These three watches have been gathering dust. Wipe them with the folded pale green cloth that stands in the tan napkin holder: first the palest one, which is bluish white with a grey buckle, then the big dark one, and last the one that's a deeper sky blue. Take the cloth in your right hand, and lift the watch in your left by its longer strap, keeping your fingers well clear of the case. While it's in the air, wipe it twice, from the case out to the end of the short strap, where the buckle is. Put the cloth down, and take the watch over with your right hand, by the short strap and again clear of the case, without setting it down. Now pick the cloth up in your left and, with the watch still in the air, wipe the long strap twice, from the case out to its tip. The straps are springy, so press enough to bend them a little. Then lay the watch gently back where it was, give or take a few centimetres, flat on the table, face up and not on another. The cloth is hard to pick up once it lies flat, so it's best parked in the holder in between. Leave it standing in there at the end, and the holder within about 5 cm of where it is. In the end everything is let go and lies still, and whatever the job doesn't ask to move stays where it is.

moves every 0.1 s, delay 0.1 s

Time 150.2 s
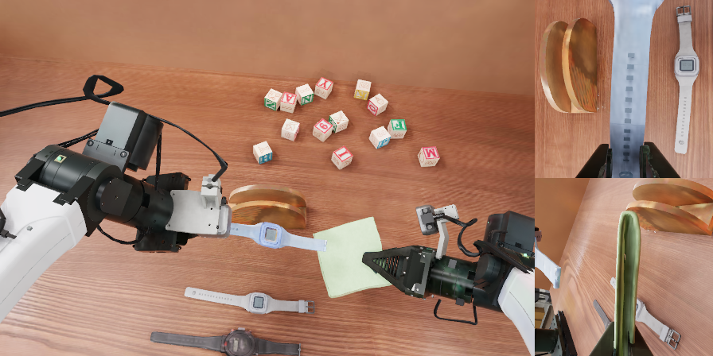C559 R541662312415536538549581533005 L480653319552584515493522403015

R482439503519496496496
R464446506514498498497
R455461504504500502496
R456480498490503506496
R463494500484505506496
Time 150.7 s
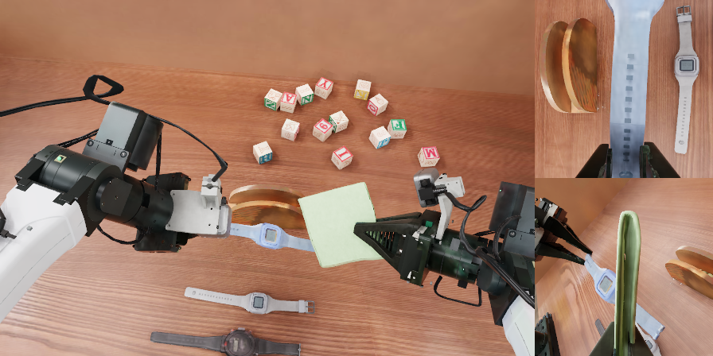C559 R531639313414530541550562560005 L480653319552584515493522403015

R469510505485506504497
R474521509488506503496
R486534511489506502496
R495541512490505501496
R507542510491505500496
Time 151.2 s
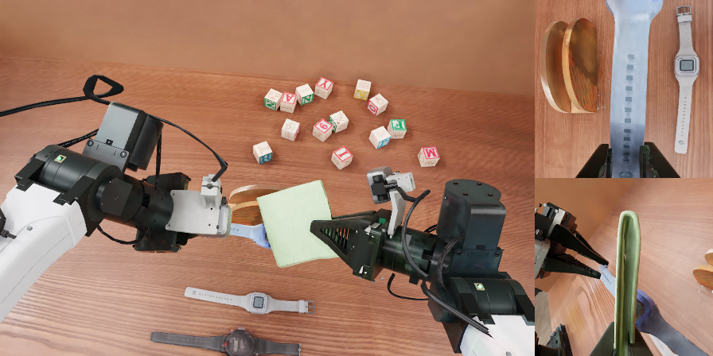C559 R518642315413529540549568555005 L480653319552584515493522403015

R513538506493503500496
R515532505496502500496
R516531506
R516530505
R517530503
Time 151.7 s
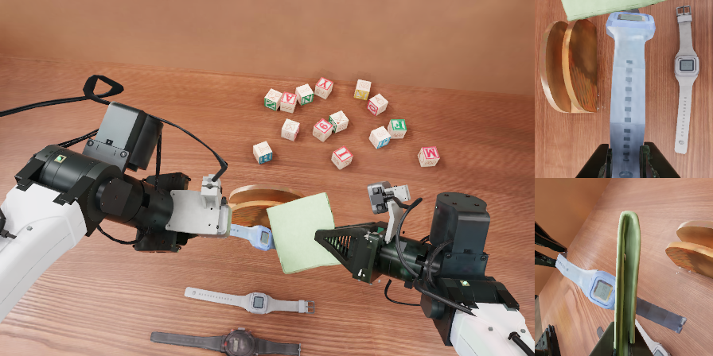C559 R523657317415533541551572546005 L480653319552584515493522403015

R519528503
R519526502502498500496
R521524502503498500497
R522523501503498501496
R531504496503497501496
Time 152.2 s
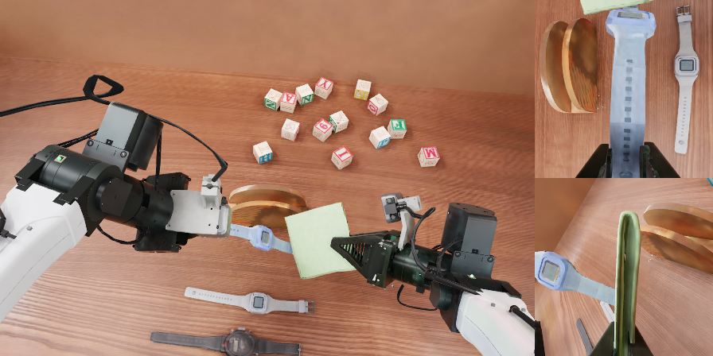C559 R530667318416534542552573545005 L480653319552584515493522403015

R538484491504497501496
R539455498514496499497
R536440504521496497496
R523454508522496496496
R513473510521496495496
